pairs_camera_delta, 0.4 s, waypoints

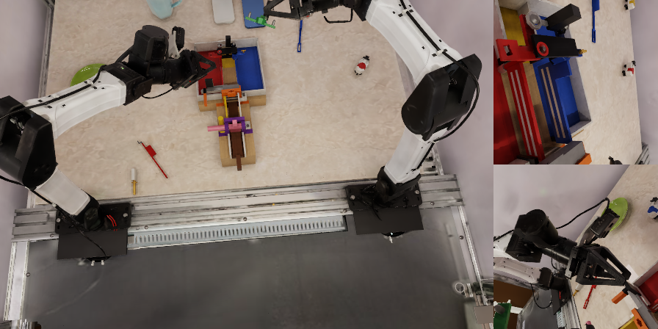R 51 -339 722, -96 15 22, 16 -34 93, 12. L -104 -252 870, 72 -24 66, 62 -21 -75, 40. Camera 912, 0 -28 -96

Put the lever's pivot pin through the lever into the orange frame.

R: grip=-12 | L: position x=-89 y=+83 z=+19 rotation rx=-17.0 ry=-20.5 rz=+8.8 grip=+1
